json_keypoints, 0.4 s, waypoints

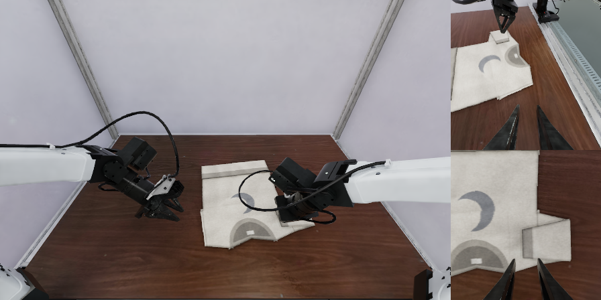R 246 -177 64, 38 5 -92, 14 -99 0, 32. L 207 135 117, -18 -74 -65, -97 23 1, 26. Camera -79 6 575, 77 0 -63, 0 -100 0
{"right": {"points": [199.8, -183.0, 174.9, 242.2, -150.6, 64.2, 249.6, -202.6, 64.3]}, "left": {"points": [229.2, 224.0, 194.4, 185.0, 140.6, 116.9, 229.9, 130.0, 116.3]}}

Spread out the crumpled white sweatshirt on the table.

{"right": {"points": [207.7, -179.2, 131.5, 249.7, -145.9, 20.9, 257.5, -198.5, 20.8]}, "left": {"points": [229.2, 224.1, 194.4, 185.0, 140.6, 116.8, 229.8, 130.1, 116.3]}}
